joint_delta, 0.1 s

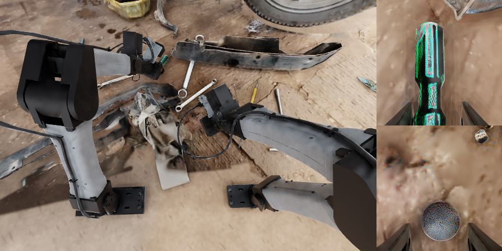R joints 28 88 38 -19 0 1, 264 -100 24, 31 16 -94, 45 -89 0, 50. L joints -9 131 82 -3 15 19, 529 112 18, 54 -35 -77, -54 -84 1, 42. Camera 55 1 598, 33 -3 -94, -3 -100 2

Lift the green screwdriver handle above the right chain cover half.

R499528502511501499499 L508501502507504499496
